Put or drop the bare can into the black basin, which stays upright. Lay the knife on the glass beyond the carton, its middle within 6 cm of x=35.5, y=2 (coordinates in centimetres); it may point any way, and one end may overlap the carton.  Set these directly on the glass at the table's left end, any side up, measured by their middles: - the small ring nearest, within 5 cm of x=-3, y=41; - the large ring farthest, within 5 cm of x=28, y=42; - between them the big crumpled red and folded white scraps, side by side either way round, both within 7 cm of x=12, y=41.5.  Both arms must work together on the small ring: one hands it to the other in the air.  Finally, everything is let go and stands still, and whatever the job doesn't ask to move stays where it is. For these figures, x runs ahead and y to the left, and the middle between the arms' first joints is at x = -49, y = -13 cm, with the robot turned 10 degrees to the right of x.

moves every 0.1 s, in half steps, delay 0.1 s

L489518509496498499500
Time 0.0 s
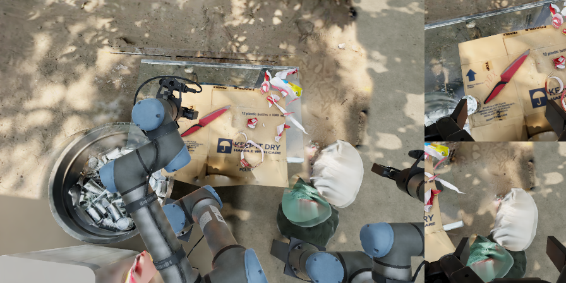C573 R646711289515589543595498470087 L470710345515588545595500470088

L462566527484490499500
L428636550470478499500
L403700559456468502500
L397740548451466505500
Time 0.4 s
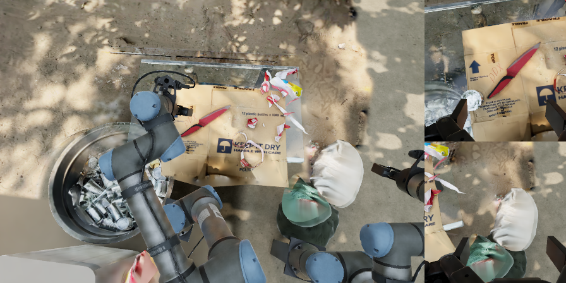C573 R646711289515589543595498470087 L461725350511593536598496479088

L407752524448466508500
L425738499452470509500
L446694484460474509500
L467628482476484507500
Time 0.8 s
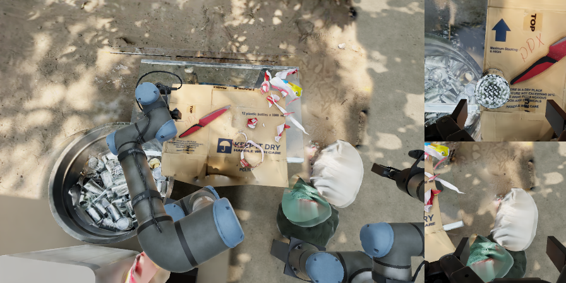C573 R646711289515589543595498470087 L446768354502600508600498500088

L487558487489492503500
L499516496
hold
hold
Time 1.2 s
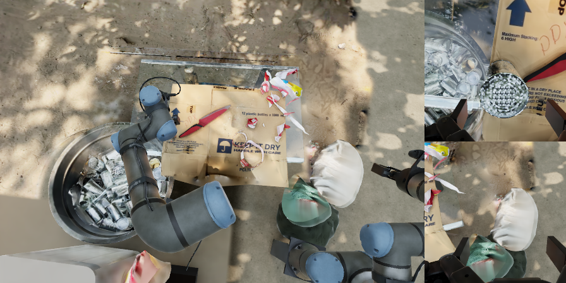C573 R646711289515589543595498470087 L443780352500600500600500505088

hold
L499510501
L499520501
L499530501
L500530500
L499532499
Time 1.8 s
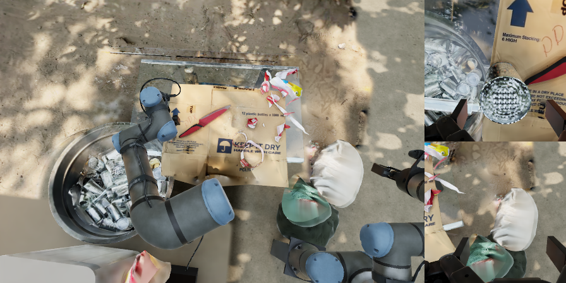C573 R646711289515589543595498470087 L443783353500600500600500506088

L499530499501502501500
L499532499
L499530499
L499530499
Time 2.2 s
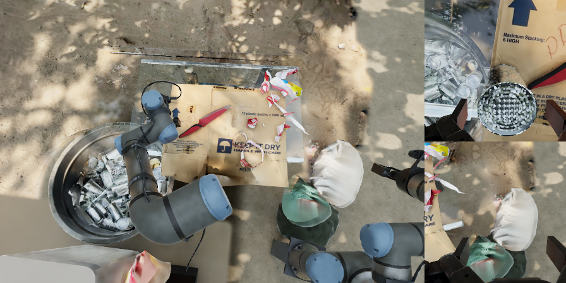C573 R646711289515589543595498470087 L442788353500600501600500505088

L499526499
L499518499500500500460
L500508497500500500460
L500502497500500500460
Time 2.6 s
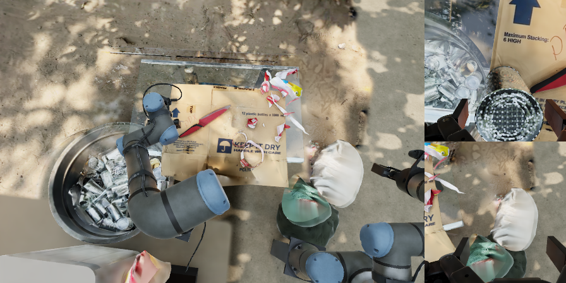C573 R646711289515589543595498470087 L442792353499600501600500505078

L500502497499500499460
L499502499500500500460
L500502500500500500460
L487460493500500500460
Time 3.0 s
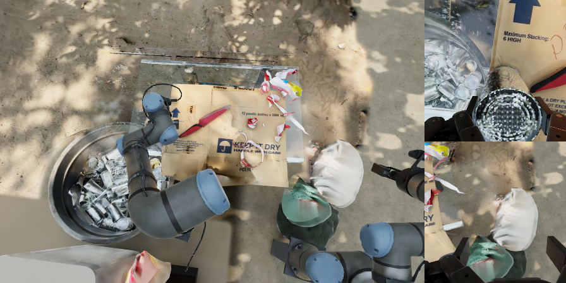C573 R646711289515589543595498470087 L442792353500600501600500505065

L476418485
L445392474
L426402464
L412410456
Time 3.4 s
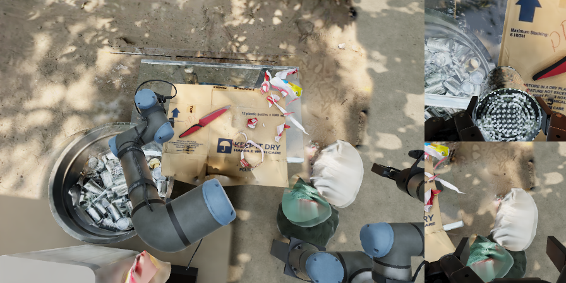C573 R646711289515589543595498470087 L436780349500600500600500504065

L413408457
L445440474
L476472490
hold
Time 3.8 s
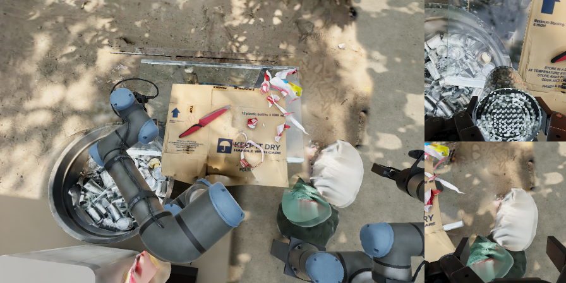C573 R646711289515589543595498470087 L423766343500600500600500505065

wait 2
L483508500500496500490
L432530498500484500490
L361564484500470500490
L302596460500456500490
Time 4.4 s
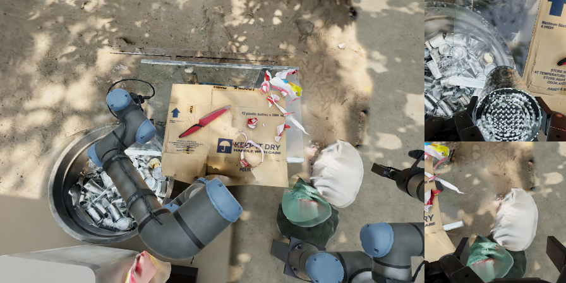C573 R646711289515589543595498470087 L416769343500600500599500510065

L269620425500450500490
L261632386500444500490
L281634358499446499490
L317624346499450499490
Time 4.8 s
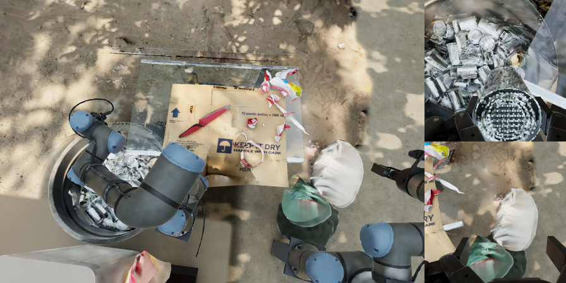C573 R646711289515589543595498470087 L376790328499600501591501541065

L367600361499460499490
L421568400500474500490
L468532452500488500490
L496510487
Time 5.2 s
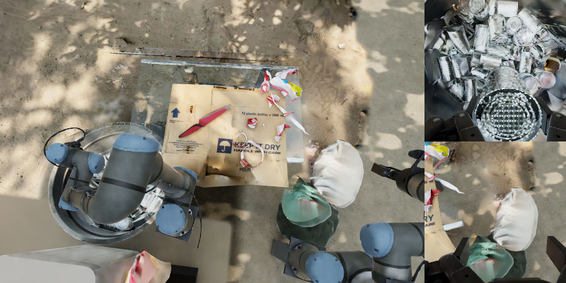C573 R646711289515589543595498470087 L353806306499600500580501560065

hold
hold
hold
L501502499500500500522
L500502500500500500522
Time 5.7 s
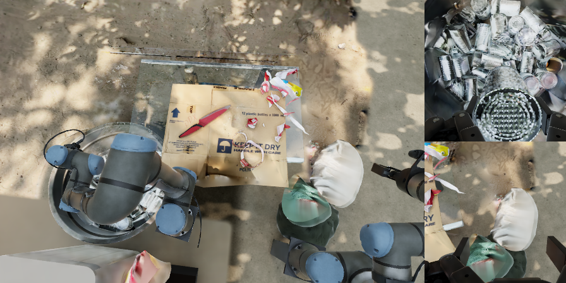C573 R646711289515589543595498470087 L353807306499600500579501561065

L500502500500500500522
L500502500500500500515
hold
hold
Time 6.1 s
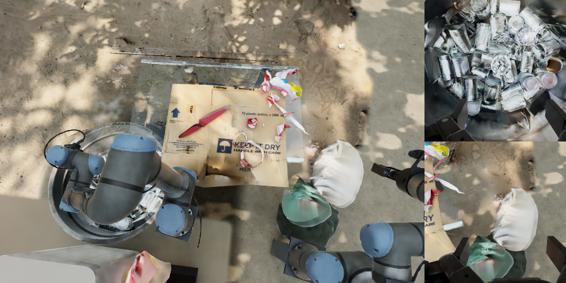C573 R646711289515589543595498470087 L353807306499600500579501561087

L510472504
L521440510
L541420521500500500471
L554424528500500500471
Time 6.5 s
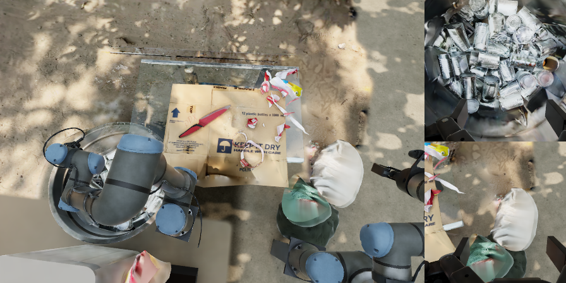C573 R646711289515589543595498470087 L356801307500600500579500561087

L540454522500500500472
L518478510500500500488
hold
hold
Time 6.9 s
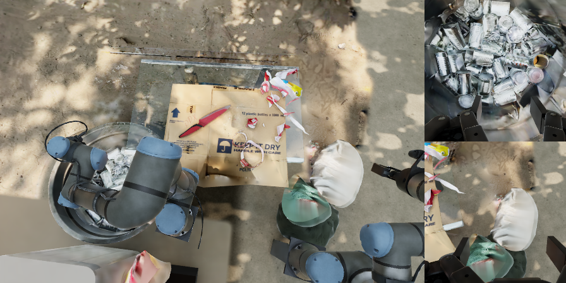C573 R646711289515589543595498470087 L362793310500600500579500561058

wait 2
L504500507500502500500
L519502530500512500500
L542506563500526500500
L569510595500542500500
L596514616500554500500
L624516630500564500500
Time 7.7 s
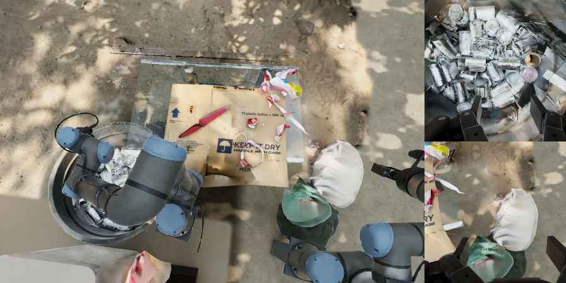C573 R646711289515589543595498470087 L370794322500600500589500546058

L651520637500570500500
L678522635500576500500
L699524625500580500500
L716524608500584500500
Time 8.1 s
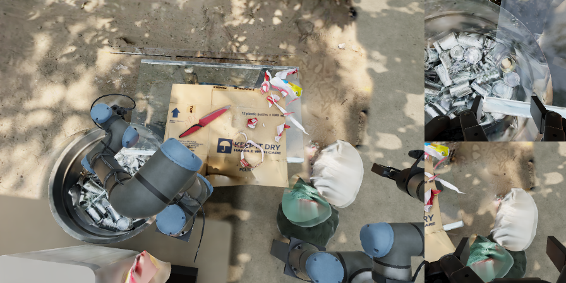C573 R646711289515589543595498470087 L398797346500600500600500503058

L724522588499584499500
L726522564499582499500
L720520542499576499500
L702518522500570500500
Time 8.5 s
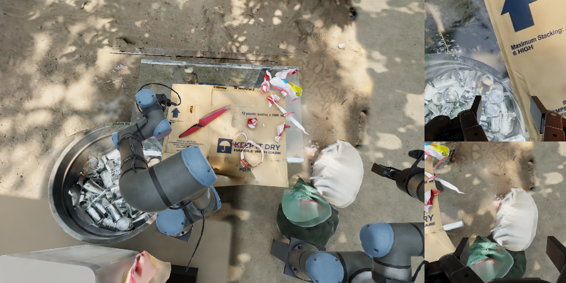C573 R646711289515589543595498470087 L438801362500600500588500453058

L681518504500562500500
L648516494500552500500
L612512489500538500500
L568508491500522500500
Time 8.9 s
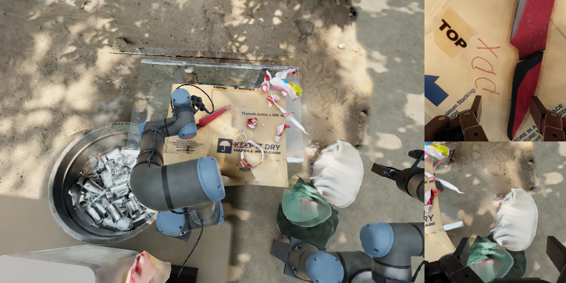C573 R646711289515589543595498470087 L469804363500600500565500424058

L531506494500510500500
L508504497
L500502497
L500502497
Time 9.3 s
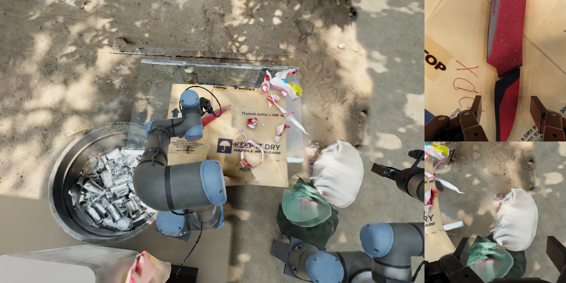C573 R646711289515589543595498470087 L475804362500600500559500419058

hold
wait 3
L500508500
L503518500
L503524500500498500500
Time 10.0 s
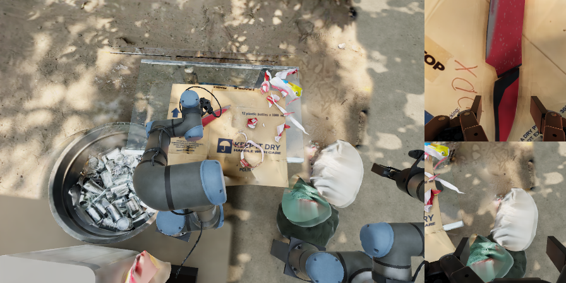C573 R646711289515589543595498470087 L475805362500600500559500419058

L504524499
L504522499
L504520499
L503512500499500499460
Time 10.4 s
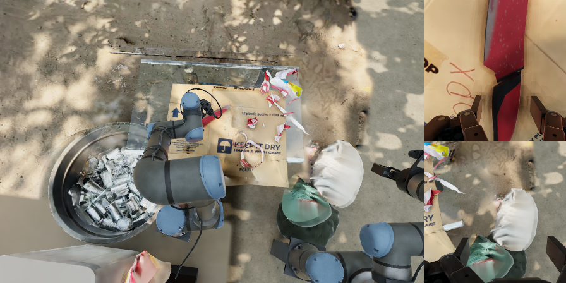C573 R646711289515589543595498470087 L475809362500600500560500420058

L501506499499500499460
L501502499499500499460
L499500501500500500460
L500500500500500500466
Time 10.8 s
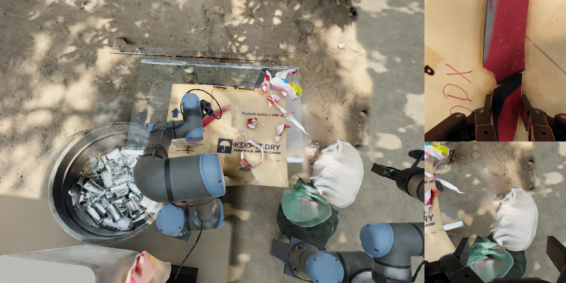C573 R646711289515589543595498470087 L476810362500600500560500420034

L501500501500500500466
L503464514500500500466
L507428527
L513404555
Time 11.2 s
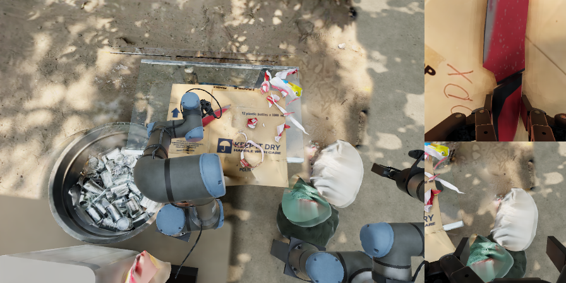C573 R646711289515589543595498470087 L476808363501600499560499420034

L521412571
L516446555
L509478523
hold
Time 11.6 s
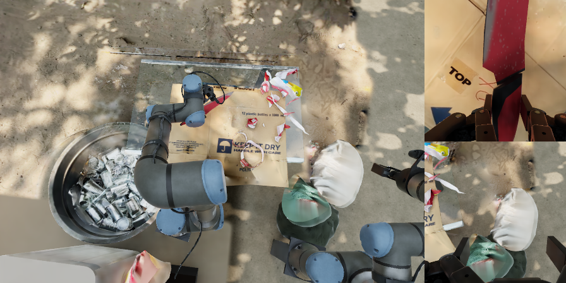C573 R646711289515589543595498470087 L478794373501600500560500420034

hold
L501500507
L503498531500508500490
L508496566500516500490
L514496600500526500490
L521498624500532500490
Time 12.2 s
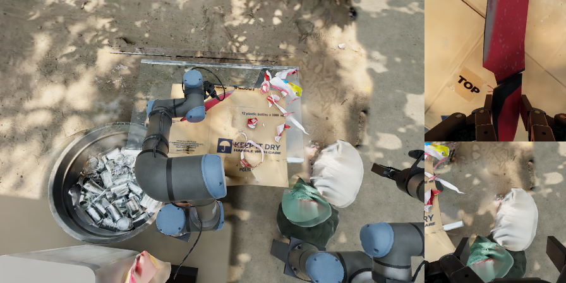C573 R646711289515589543595498470087 L479794380501600500555499416034

L525502643500538500490
L531510654500542500490
L537520657500544500490
L543528651501546501490
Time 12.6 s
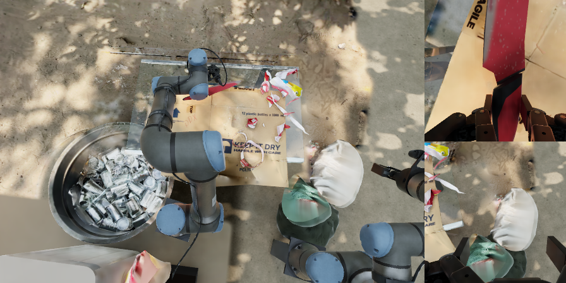C573 R646711289515589543595498470087 L484795406501600500534500406034

L547534641500544500490
L547538627500542500490
L544540610500536500490
L539538586500532500490
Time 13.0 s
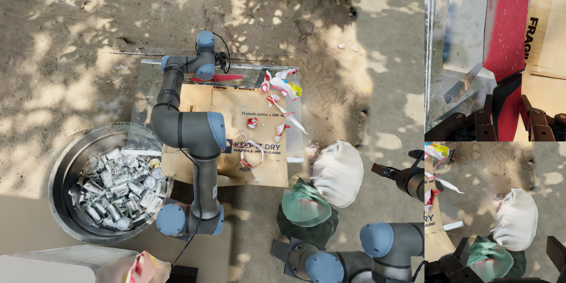C573 R646711289515589543595498470087 L492801431500600500507500400034

L530530563500524500490
L519520538500516500490
L509508517
L504502504
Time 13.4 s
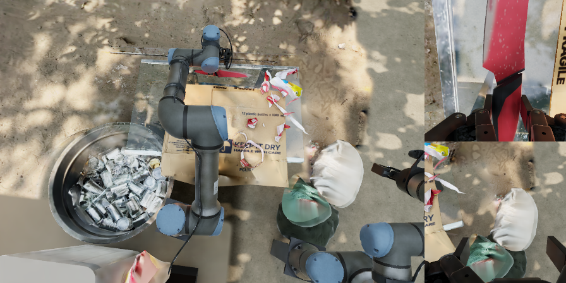C573 R646711289515589543595498470087 L497806441500600500493500400034

hold
hold
hold
hold
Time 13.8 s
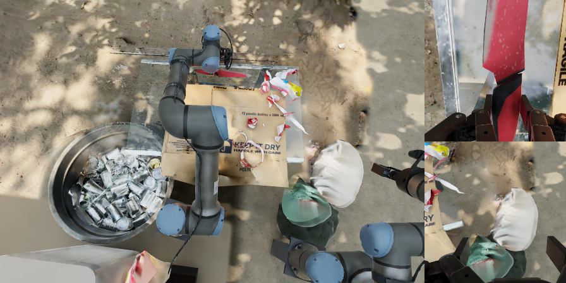C573 R646711289515589543595498470087 L497806442500600500493500400034

L500508500
L500516500
L499522501499498501490
L499524499
L499522499
L500518500
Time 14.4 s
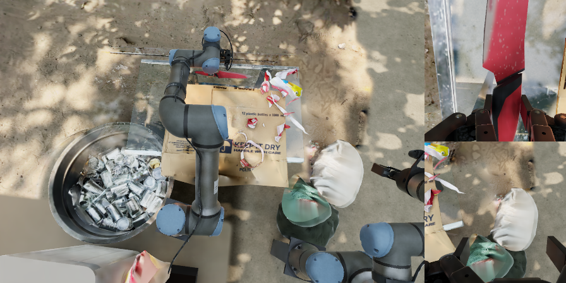C573 R646711289515589543595498470087 L497809442500600499493499400034

L500514497500500500522
L499506499500500500522
L500502497500500500522
L500498500500500500515
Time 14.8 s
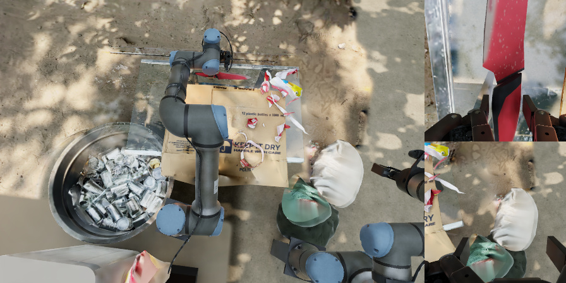C573 R646711289515589543595498470087 L497811442500600499493499400047

hold
hold
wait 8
L506468491
L510434482
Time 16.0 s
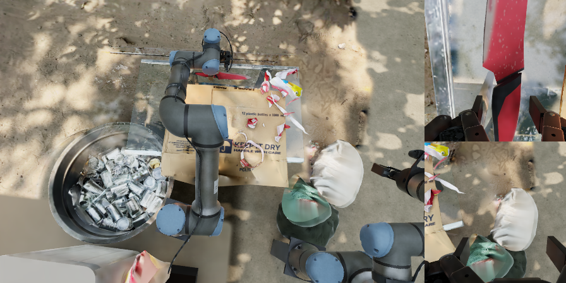C573 R646711289515589543595498470087 L497811442500600499493499400056

L524416459500500500478
L532426442500500500478
L525458454500500500480
L510482479500500500495
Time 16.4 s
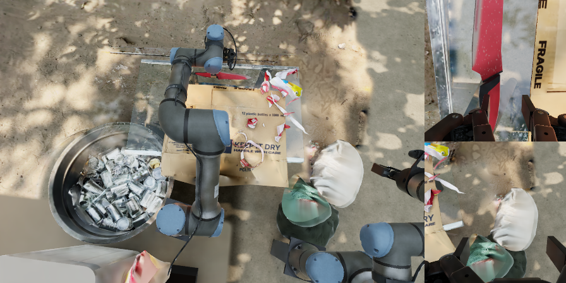C573 R646711289515589543595498470087 L501798435500600500493500400036

hold
L499504499
L499504499
L499504499
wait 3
L514502489500502500500
L552498456500508500500
L604490406500518500500
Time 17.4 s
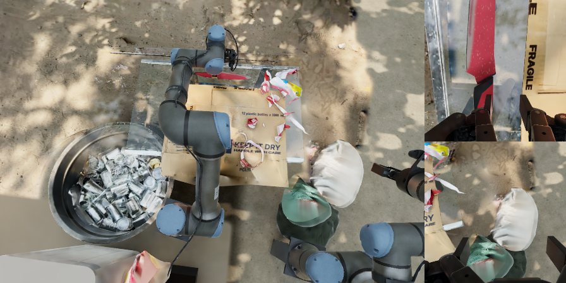C573 R646711289515589543595498470087 L503797432500600500493499400034

L648480354500528500500
L669480307500534500500
L669484268501538499500
L652492242501540499500
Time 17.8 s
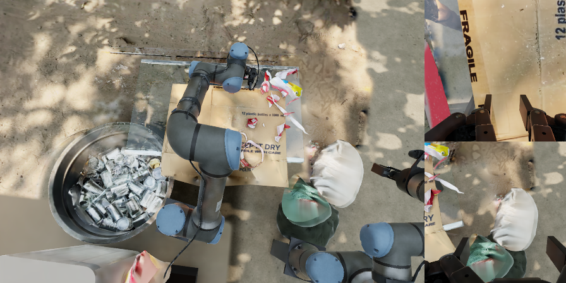C573 R646711289515589543595498470087 L528795405499600499476499403034

L626496231501540499500
L594504244500538500500
L563506270501534499500
L536508320501526499500
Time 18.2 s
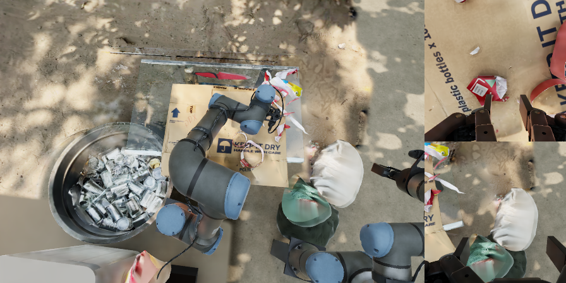C573 R646711289515589543595498470087 L549796358500600499453499412034

L519504384501516499500
L508500449500508500500
L503498489
hold
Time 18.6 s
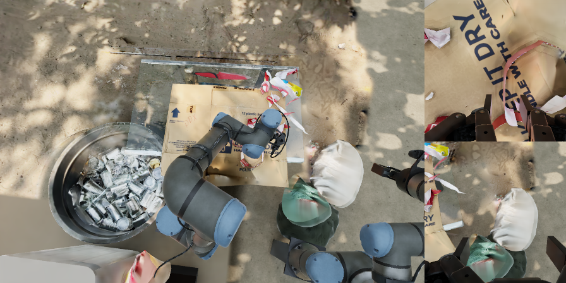C573 R646711289515589543595498470087 L553797338500600500445500417034

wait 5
L504508496
L508520494503498500500
L508530494
L503534497
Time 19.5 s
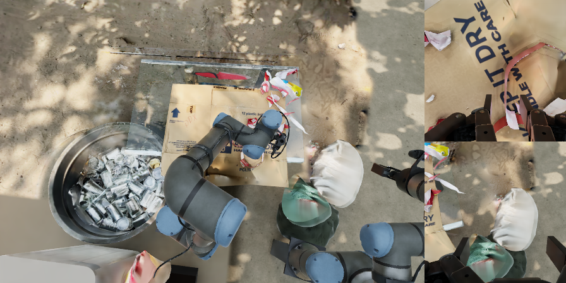C573 R646711289515589543595498470087 L554798338500600501445501417034

L499534499
L499534499
L499532496
L497528497
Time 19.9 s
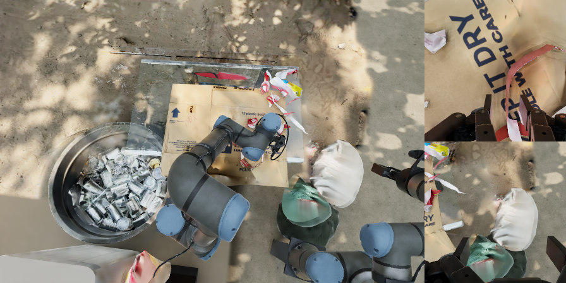C573 R646711289515589543595498470087 L554803338500600501445501416034

L497520497499500501466
L499512499499500501466
L499506499499500501468
L500502500500500500483
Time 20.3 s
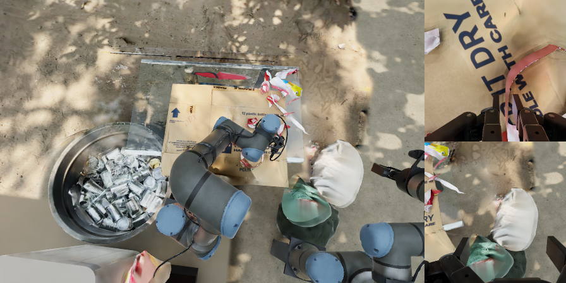C573 R646711289515589543595498470087 L554806338500600501445501416010

hold
hold
L500504497
L500504497
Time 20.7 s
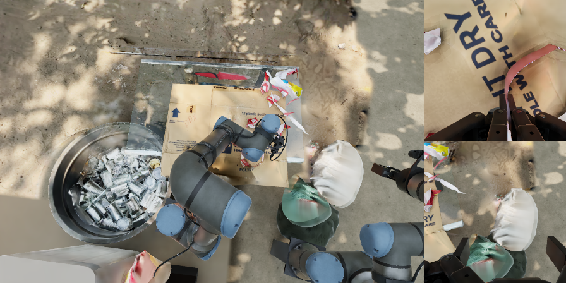C573 R646711289515589543595498470087 L554806338500600501445501416003

L497466500
L493428501
L473404519
L455410532
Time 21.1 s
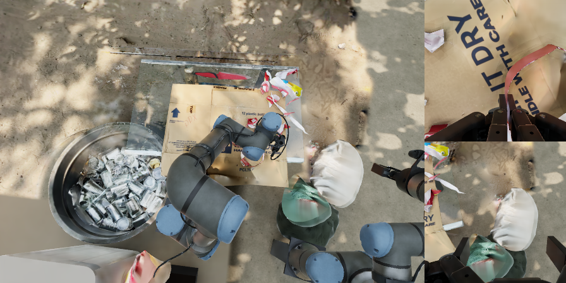C573 R646711289515589543595498470087 L553799338500600500445500416003

L464446529
L485472513
L500496503
hold
